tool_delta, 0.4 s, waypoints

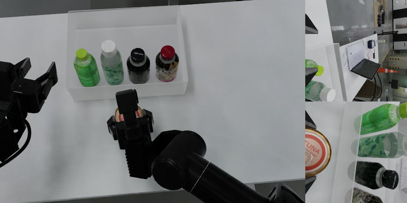R -63 923 356, -16 71 69, 97 0 22, 76. L -262 756 418, 18 37 91, 98 -1 -19, 56. Camera 992, 0 92 40, 100 0 0

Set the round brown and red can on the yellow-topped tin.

R498500500500500500487 L500500499501499500501
